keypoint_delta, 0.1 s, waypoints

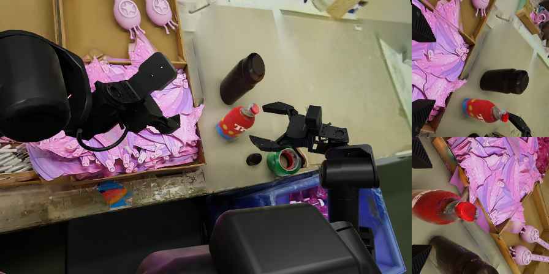R 446 722 258, -63 71 32, 45 -1 89, 108. L 137 602 238, 52 74 41, 62 0 -78, 86. Camera 859, 36 90 24, 93 -37 0

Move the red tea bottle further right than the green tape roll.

R477526516500499491490500496 L500500501501500499501500499
